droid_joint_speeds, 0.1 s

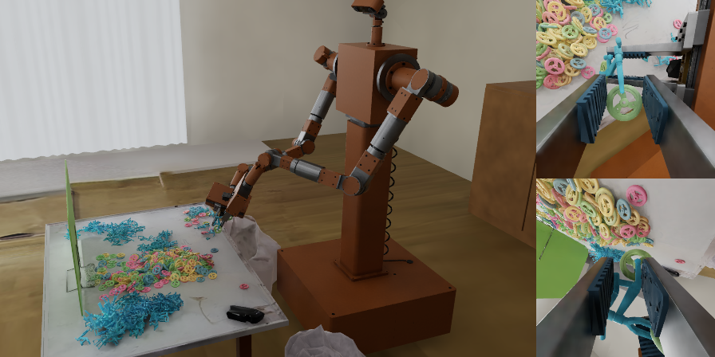R joints 121 -98 -87 -43 57 44 73, 609 -26 114, 56 69 -46, -83 45 -33, 21. L joints -117 -99 141 -75 -13 64 -25, 580 -4 154, 37 -42 -83, -50 -84 20, 29. Camera 1023 1679 930, -32 -88 -34, -94 34 0

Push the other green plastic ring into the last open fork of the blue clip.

[0.00, 0.00, 0.00, 0.00, 0.00, 0.00, 0.00, 1.00, -0.04, -0.02, -0.01, 0.08, -0.02, -0.04, 0.03, 1.00]
